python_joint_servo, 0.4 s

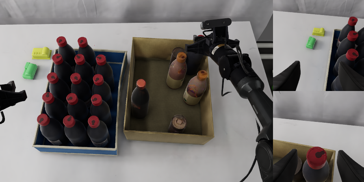R joints 7 103 -75 3 11 -3, 520 -242 224, 84 9 -54, 11 -99 0, 53. L joints 12 58 -57 -5 43 5, 297 335 314, 78 10 -62, 13 -99 0, 54. Camera -3 0 865, 46 -2 -89, -2 -100 1
right.servo_j([0.116, 1.802, -1.316, 0.050, 0.197, -0.046])
right.gripper.move(0.053)
left.servo_j([0.205, 1.015, -0.994, -0.086, 0.758, 0.084])
left.gripper.move(0.054)

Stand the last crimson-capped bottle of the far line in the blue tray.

right.gripper.move(0.054)
left.servo_j([0.203, 1.030, -0.994, -0.074, 0.786, 0.079])
